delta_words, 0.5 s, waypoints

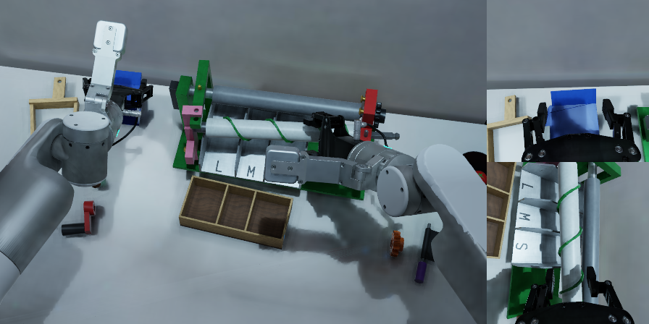R 102 893 540, -40 65 65, 1 -70 71, 41. L -201 948 679, 2 57 82, 99 8 -8, 70. Camera 1043, 0 87 49, 100 0 0

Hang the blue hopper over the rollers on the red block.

R right 0 tipaway 0 close 1 L down 16 away 22 tipaway 0 open 1
